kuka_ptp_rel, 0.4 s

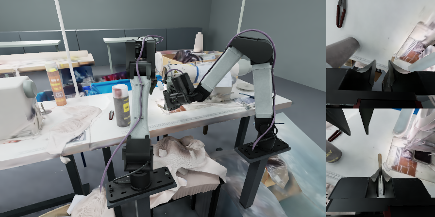R joints 44 105 46 32 25 10, 375 20 65, 87 25 -41, 30 -95 4, 7. L joints -20 132 130 -76 -12 -42, 445 97 126, 27 12 -96, 38 -92 -1, 36. Camera -394 322 480, 83 -31 -46, -35 -94 0

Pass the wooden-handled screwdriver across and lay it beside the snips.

R: PTP_REL {A1 0.73, A2 2.50, A3 3.88, A4 -1.44, A5 -0.47, A6 -0.16}
R: GRIP(0.0)
L: GRIP(37.3)
